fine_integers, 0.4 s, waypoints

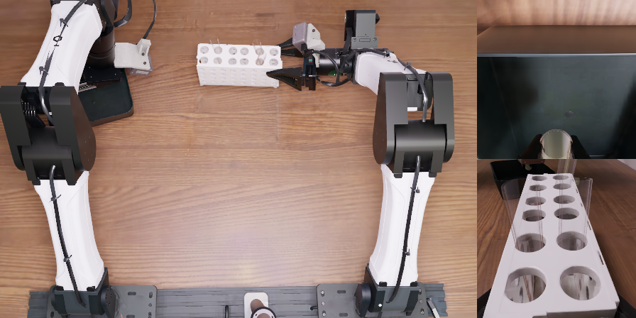R 477 -79 72, 9 98 -16, 100 -9 -1, 52. L 446 281 61, -9 26 -96, -97 -26 2, 14. Camera 44 -11 906, 26 1 -97, -1 -100 -1
47733,-7891,7237,-14031,-12682,-11842,5173,44598,28078,6087,-23549,18101,3531,1431

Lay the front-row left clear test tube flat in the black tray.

47802,-7900,7227,-14074,-12616,-11901,1107,45797,28347,2636,-23626,17970,3259,0
